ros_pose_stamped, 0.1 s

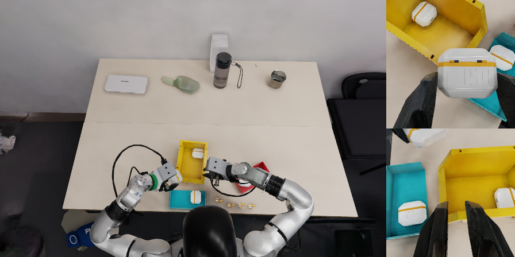R 274 -20 123, 19 77 -61, 97 -25 -1, 17. L 261 100 122, 27 -61 -74, -91 -41 1, 54. Camera 49 33 998, 43 -2 -90, -6 -100 -1
right_pose: {position: {x: 0.2742, y: -0.0201, z: 0.1230}, orientation: {x: -0.710, y: -0.547, z: -0.347, w: 0.277}}
right_gripper: {position: 0.0169}
left_pose: {position: {x: 0.2606, y: 0.0995, z: 0.1221}, orientation: {x: 0.784, y: -0.507, z: 0.299, w: 0.199}}
left_gripper: {position: 0.0537}

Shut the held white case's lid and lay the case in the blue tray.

right_pose: {position: {x: 0.2712, y: -0.0898, z: 0.1224}, orientation: {x: -0.740, y: -0.583, z: -0.260, w: 0.212}}
right_gripper: {position: 0.0286}
left_pose: {position: {x: 0.2254, y: 0.0906, z: 0.1025}, orientation: {x: 0.705, y: -0.615, z: 0.246, w: 0.254}}
left_gripper: {position: 0.0408}
